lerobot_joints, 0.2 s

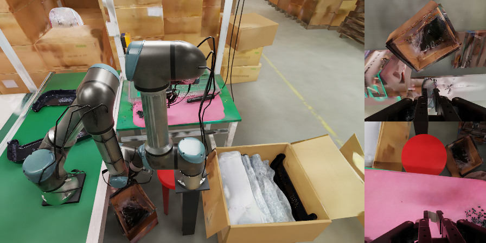R joints 84 -84 123 -128 -90 -14, 458 -220 871, -1 0 -100, -14 99 0, 18. L joints -1 -47 138 -151 -90 -179, 125 61 592, 1 49 -87, -100 3 1, 13. Camera -503 -207 1670, 71 -8 -70, -11 -99 0
{"right_j1.pos": 84.1, "right_j2.pos": -84.2, "right_j3.pos": 122.7, "right_j4.pos": -128.0, "right_j5.pos": -90.1, "right_j6.pos": -13.9, "right_grip.pos": 20, "left_j1.pos": -1.3, "left_j2.pos": -47.2, "left_j3.pos": 137.7, "left_j4.pos": -151.1, "left_j5.pos": -90.2, "left_j6.pos": -179.4, "left_grip.pos": 15}

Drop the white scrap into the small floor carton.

{"right_j1.pos": 84.1, "right_j2.pos": -84.4, "right_j3.pos": 122.7, "right_j4.pos": -127.9, "right_j5.pos": -90.1, "right_j6.pos": -14.0, "right_grip.pos": 0, "left_j1.pos": -1.7, "left_j2.pos": -43.3, "left_j3.pos": 138.2, "left_j4.pos": -155.0, "left_j5.pos": -90.7, "left_j6.pos": -181.4, "left_grip.pos": 0}
